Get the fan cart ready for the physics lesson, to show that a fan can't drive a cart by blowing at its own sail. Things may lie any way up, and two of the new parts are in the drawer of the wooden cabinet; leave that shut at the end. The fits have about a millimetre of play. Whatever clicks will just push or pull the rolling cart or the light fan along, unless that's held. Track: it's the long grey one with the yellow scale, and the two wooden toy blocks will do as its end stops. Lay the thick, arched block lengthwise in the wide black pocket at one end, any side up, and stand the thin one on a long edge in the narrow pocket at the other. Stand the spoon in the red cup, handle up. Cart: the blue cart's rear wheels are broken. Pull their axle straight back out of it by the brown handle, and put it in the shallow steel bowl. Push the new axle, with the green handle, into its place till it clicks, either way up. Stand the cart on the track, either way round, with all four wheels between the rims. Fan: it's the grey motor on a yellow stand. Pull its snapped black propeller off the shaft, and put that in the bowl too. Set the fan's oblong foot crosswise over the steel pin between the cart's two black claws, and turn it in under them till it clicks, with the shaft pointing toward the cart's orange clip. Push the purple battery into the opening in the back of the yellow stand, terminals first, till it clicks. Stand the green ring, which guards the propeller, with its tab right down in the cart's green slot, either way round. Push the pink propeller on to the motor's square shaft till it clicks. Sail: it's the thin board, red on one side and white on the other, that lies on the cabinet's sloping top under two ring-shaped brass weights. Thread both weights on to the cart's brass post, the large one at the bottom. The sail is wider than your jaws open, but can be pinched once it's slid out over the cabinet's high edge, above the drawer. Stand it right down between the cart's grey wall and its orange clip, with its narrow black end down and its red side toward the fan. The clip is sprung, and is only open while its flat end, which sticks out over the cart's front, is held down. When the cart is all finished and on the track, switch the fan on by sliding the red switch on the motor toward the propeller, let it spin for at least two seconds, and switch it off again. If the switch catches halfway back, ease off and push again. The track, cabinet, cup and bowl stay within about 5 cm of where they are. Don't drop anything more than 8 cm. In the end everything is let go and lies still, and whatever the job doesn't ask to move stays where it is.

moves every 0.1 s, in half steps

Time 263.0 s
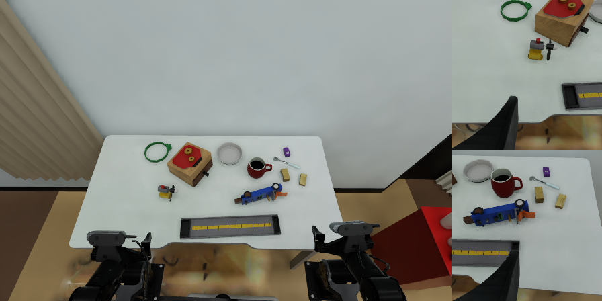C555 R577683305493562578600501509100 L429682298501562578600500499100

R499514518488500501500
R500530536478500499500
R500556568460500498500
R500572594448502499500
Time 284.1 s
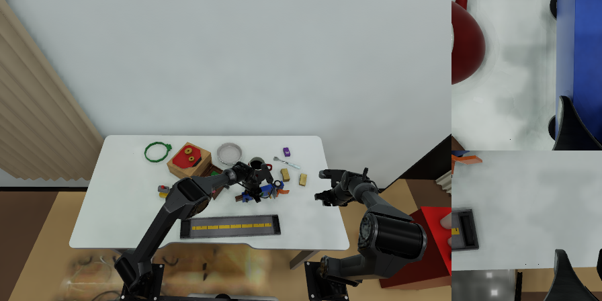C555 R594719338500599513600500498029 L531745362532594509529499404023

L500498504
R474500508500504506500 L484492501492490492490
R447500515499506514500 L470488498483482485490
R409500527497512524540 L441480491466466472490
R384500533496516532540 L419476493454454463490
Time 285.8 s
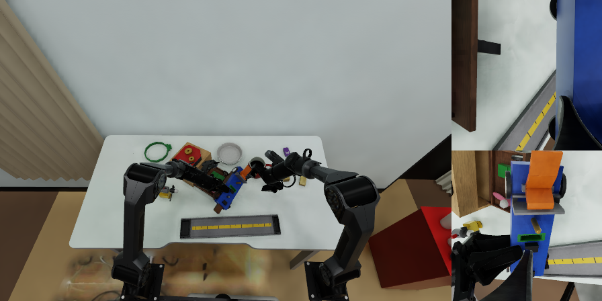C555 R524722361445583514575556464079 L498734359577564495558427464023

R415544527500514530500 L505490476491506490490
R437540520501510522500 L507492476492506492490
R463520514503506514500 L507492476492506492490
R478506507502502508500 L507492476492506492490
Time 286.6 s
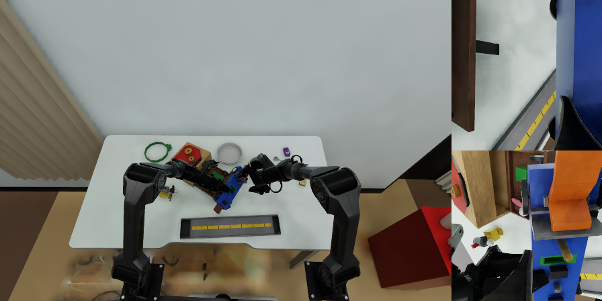C555 R515729364437576518565564459079 L498734359577563495558427464023

R492496498 L505494478492504492490
R492496498 L505494480492504492490
R492496498 L503496486494504494490
R492496498 L501498490
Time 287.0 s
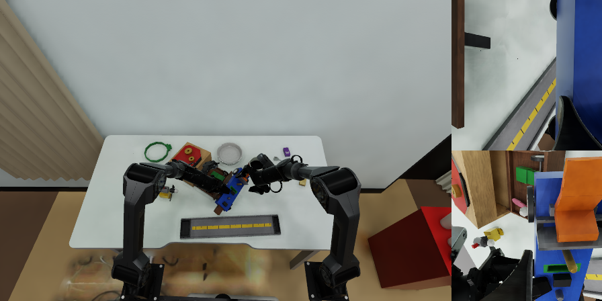C555 R515729364437576518565564459079 L499733357578562492555425464023

R492496498 L502498492
R492496498 L502500492
R492496498 L502500492
R492496498 L502500494
R494496498 L502500494
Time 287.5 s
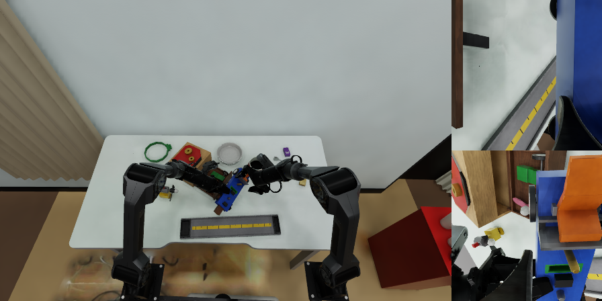C555 R515729364437576518565564459079 L499733357579561492555424465023

R496496500 L502500492
L502500492
L502500492
L502500494
L502500494
L500500494
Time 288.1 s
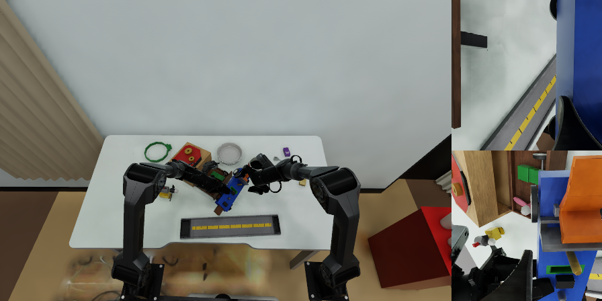C555 R515729364437575518565564460079 L499733357579561491555424465023

L500502494
L500502496
L500502496
L500502494
R492508502 L500502496
R484518505 L500502496
R480526505502498502500 L500502496
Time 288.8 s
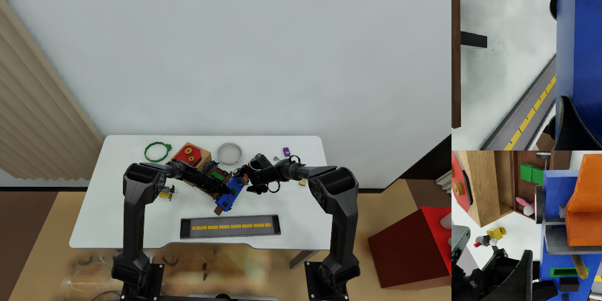C555 R513729365436575518565565460079 L499733357579561491555424465023

R480530505 L500502496
R484526505 L500502494
R488518505 L500502496
R490516505 L500502496
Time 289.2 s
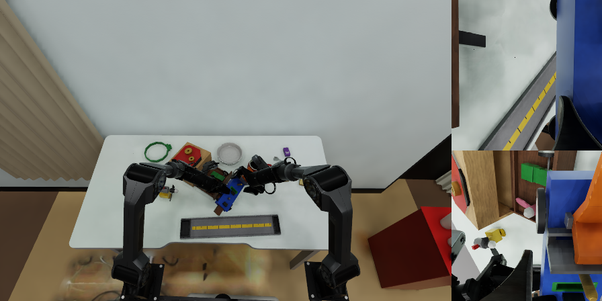C555 R510733366436574518565566461079 L499733356579560491554424465023

R492516502 L500504496
R492518502 L500504496
R494516500 L500504498
R496512502 L500504498
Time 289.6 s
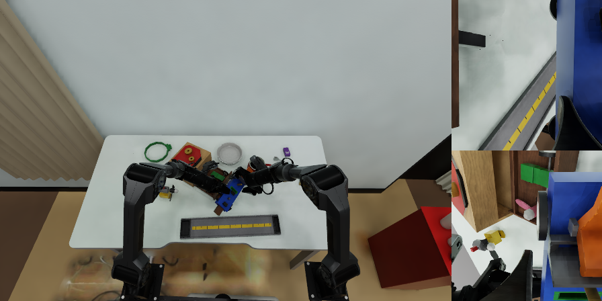C555 R508735366436574518565566461079 L499733356579560491554424465023

R496512502 L500504496
R498510500 L500504496
R500508498 L500502498
R500506500498500498460 L500504498
